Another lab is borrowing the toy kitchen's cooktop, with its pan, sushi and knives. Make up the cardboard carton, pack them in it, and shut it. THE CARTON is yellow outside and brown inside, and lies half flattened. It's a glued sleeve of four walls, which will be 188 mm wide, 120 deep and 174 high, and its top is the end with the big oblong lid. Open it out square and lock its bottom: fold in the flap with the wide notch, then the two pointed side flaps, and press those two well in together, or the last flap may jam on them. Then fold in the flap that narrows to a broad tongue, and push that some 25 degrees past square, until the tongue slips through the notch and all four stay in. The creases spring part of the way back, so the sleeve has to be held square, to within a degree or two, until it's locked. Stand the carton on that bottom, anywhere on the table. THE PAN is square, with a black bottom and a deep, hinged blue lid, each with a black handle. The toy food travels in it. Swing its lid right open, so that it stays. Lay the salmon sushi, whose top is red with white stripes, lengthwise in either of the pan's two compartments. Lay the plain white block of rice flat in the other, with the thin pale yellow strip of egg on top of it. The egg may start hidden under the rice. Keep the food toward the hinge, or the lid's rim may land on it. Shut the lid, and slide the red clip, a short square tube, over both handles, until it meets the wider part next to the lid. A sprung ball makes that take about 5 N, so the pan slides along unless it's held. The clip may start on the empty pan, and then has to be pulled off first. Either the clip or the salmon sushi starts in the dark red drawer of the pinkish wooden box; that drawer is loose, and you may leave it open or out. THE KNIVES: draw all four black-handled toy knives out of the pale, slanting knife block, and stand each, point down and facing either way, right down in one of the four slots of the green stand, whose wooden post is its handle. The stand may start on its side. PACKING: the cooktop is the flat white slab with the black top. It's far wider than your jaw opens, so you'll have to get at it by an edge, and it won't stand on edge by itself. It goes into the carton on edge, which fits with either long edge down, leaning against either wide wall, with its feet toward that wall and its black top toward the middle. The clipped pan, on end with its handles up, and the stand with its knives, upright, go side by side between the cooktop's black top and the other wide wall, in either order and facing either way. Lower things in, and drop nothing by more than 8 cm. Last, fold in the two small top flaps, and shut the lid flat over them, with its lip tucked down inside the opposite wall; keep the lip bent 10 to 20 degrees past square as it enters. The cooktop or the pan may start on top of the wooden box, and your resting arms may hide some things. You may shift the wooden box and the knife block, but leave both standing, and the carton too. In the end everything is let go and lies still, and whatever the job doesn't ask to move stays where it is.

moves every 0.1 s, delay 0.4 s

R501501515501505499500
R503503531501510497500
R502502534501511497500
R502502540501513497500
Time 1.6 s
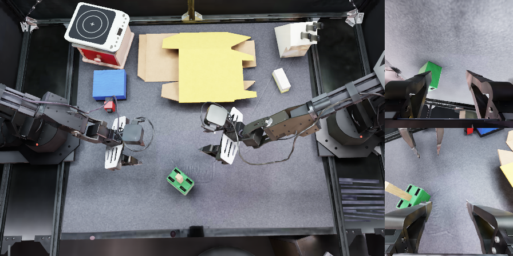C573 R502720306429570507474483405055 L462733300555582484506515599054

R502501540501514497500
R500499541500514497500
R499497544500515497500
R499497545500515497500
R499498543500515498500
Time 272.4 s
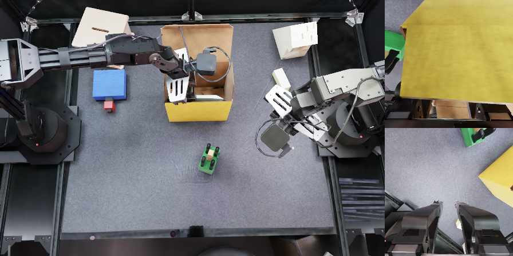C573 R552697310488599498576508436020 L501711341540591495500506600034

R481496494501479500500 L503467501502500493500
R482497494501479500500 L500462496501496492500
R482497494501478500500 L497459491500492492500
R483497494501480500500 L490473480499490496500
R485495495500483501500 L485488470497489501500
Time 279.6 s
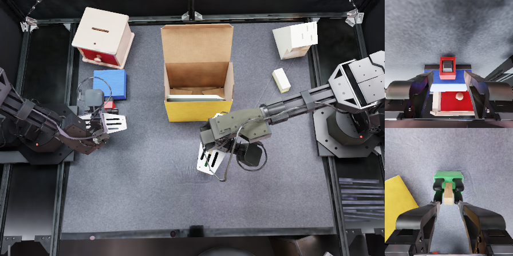C573 R510716298500600500534500594028 L428741343495574567400498495049

R502510500500499497472
R502509501500500498472
R502507501500500498485
R502507501501500498485
R502506500501500499485
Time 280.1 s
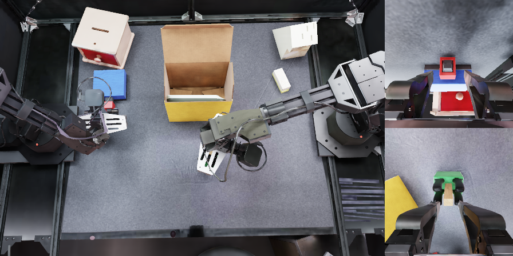C573 R510717298501600500534500594022 L428741343495574567400498495049

R502506500
R502505500
R501506501
R502506501
R502505500
R501505501
R501504500
R502505501
R501504501
R502506500
R501495500
R501484500
R500472500500504499490
R497462499498507501490
R497453498497513503490
R497446498497519504490
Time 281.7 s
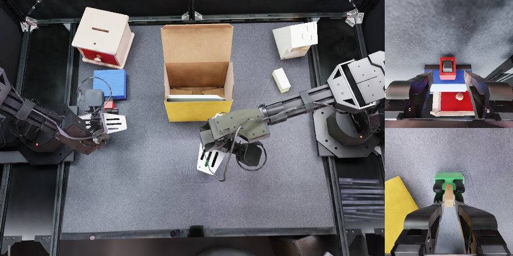C573 R510717299502600500534499594016 L428741343495574567400498495049

R497440498497521505490
R497437499496521506490
R498437500496521506490
R499438502496521506490
R501439508497521506490
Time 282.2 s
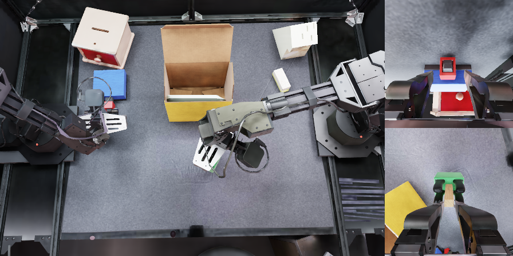C573 R511704299504600498550500586016 L428741343495574567400498495049

R503442512497521506490
R506451524497521506490
R508459533497521506490
R510470539498520506490
R511476541498520507490
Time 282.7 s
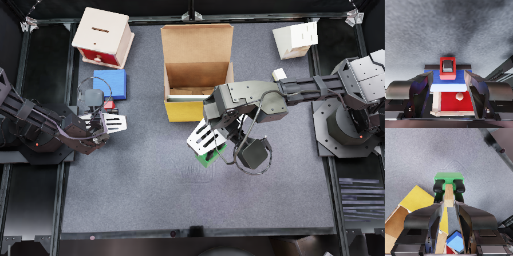C573 R511681300498600494576505565016 L428741343495574567400498495049

R510485531499515505490
R509490530499514505490
R509492533499515505490
R507492529499513505490
R506493533499515504490
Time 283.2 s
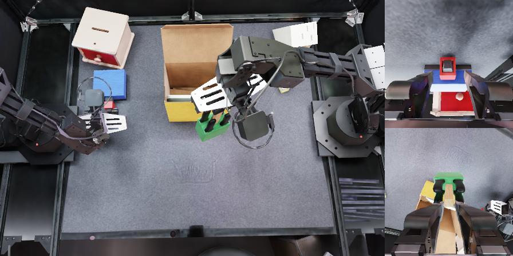C573 R513670315491599494591511539016 L428741343495574567400498495049

R505493534499516505490
R505493528499514504490
R504493532499512504490
R503493533499510504490
R502494534500509504490
